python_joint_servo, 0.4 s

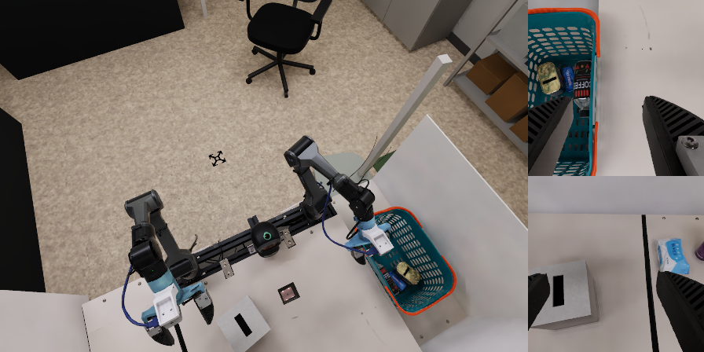R joints 1 41 -68 1 70 0, 210 -274 491, 78 4 -62, 4 -100 -1, 93. L joints 19 53 -44 -14 48 28, 259 334 338, 63 5 -78, -1 -100 -7, 60. Camera 247 -72 1352, -38 18 -91, 43 90 0
right.servo_j([0.024, 0.712, -1.195, 0.011, 1.222, 0.004])
right.gripper.move(0.093)
left.servo_j([0.339, 0.922, -0.766, -0.244, 0.845, 0.485])
left.gripper.move(0.060)

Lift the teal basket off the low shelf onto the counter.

left.servo_j([0.356, 1.086, -0.697, -0.239, 0.680, 0.549])
left.gripper.move(0.052)
